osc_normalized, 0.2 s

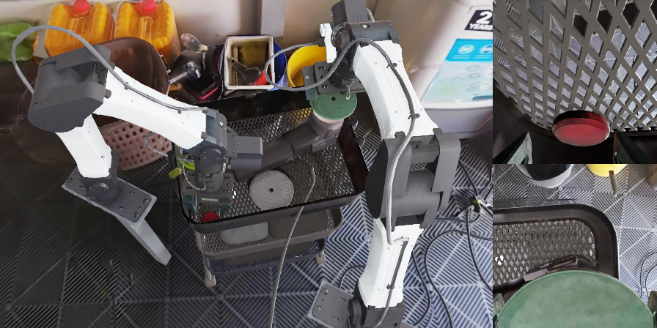R 393 -54 161, 26 18 -95, 58 -81 1, 95. L 63 82 31, -34 -7 -94, 40 -91 -8, 55. Camera -160 -132 885, 38 20 -90, 46 -89 0

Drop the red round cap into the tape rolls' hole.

[-0.001, 0.000, -0.039, 0.000, 0.000, 0.000, -0.84, -0.009, -0.005, -0.029, 0.000, 0.000, 0.000, -0.11]
